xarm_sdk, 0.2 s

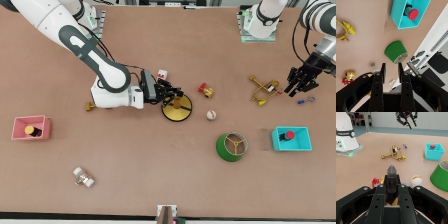R 491 43 195, -24 93 -28, 97 25 0, 15. L 499 515 215, 55 -44 -71, 83 21 51, 28. Camera 889 6 1027, -34 -1 -94, -1 100 0
right.set_servo_cartesian([491.2, 42.7, 195.0, -179.7, -73.9, 104.0])
right.set_gripper_position(144)
left.set_servo_cartesian([498.8, 515.3, 214.9, 144.2, 29.1, 85.0])
left.set_gripper_position(273)

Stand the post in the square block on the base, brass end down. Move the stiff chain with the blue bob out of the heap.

right.set_servo_cartesian([492.3, 41.7, 182.9, -179.7, -73.5, 104.5])
right.set_gripper_position(1)
left.set_servo_cartesian([498.8, 515.2, 214.9, 144.3, 29.2, 85.0])
left.set_gripper_position(279)
